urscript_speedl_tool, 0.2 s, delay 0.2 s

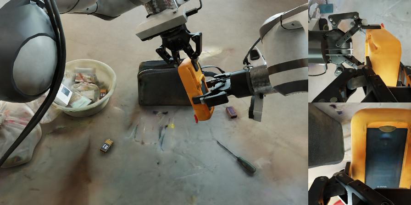R 127 617 556, -84 51 19, -36 -27 -89, 87. L 101 544 587, 42 82 -38, -83 52 19, 37. Camera 829, 0 76 65, 100 0 0

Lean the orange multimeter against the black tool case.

speedl(in_tool([-0.002, 0.001, -0.133, 0.00, 0.00, 0.00]), a=5) # right
rq_move(0) # right
speedl(in_tool([0.000, 0.000, 0.000, 0.00, 0.00, 0.00]), a=5) # left
rq_move(255) # left
